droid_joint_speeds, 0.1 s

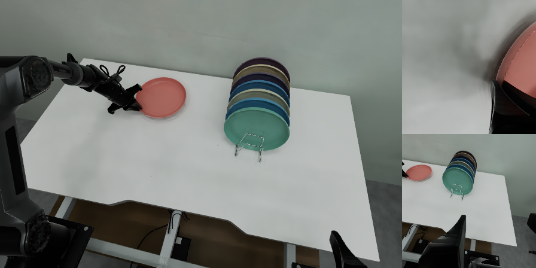R joints 0 0 -28 5 68 -12, 84 -280 321, 81 6 -59, 14 -99 9, 100. L joints 10 140 -85 -43 34 6, 470 283 21, 26 -36 -90, 55 -71 44, 5. Camera 22 -36 661, 50 9 -86, 17 -99 0

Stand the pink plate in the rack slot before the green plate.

[0.00, 0.00, 0.00, 0.00, 0.00, 0.00, 0.00, -0.01, -0.45, 0.42, 0.03, -0.06, 0.12, 1.00]
